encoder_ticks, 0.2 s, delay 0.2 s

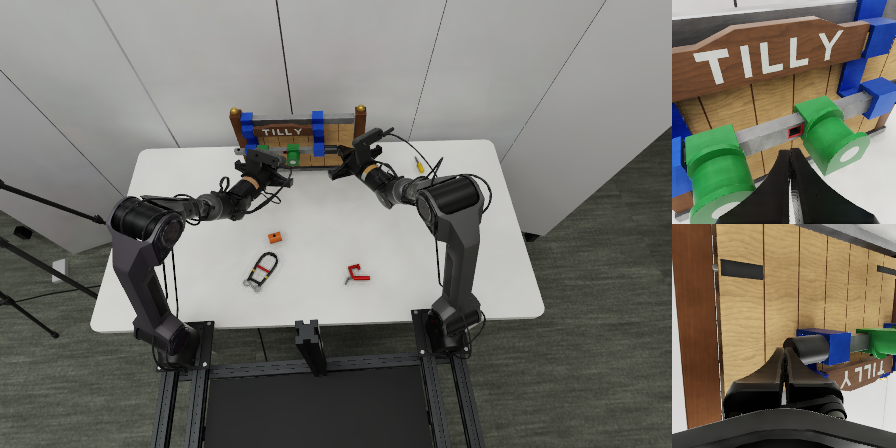R joints 19 115 -53 -17 -42 9, 479 -96 158, 83 49 -27, -51 86 0, 0. L joints -27 112 -51 1 -36 -1, 455 84 155, 84 -42 -34, -44 -90 1, 0. Camera -171 -48 936, 47 -2 -88, -5 -100 0
2261,3354,1442,1860,1569,2152,0,1743,3317,1469,2059,1640,2031,0

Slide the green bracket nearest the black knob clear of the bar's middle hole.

2256,3356,1443,1857,1566,2152,0,1736,3342,1438,2061,1646,2033,0
